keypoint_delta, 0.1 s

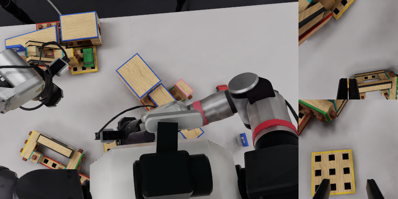R -91 1155 52, -49 87 -4, -5 2 100, 52. L -313 1051 184, 0 100 0, 80 0 -59, 0. Camera 1224, 0 99 15, 100 0 0

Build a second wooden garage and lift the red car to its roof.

R485508492505501492490496500 L500500500
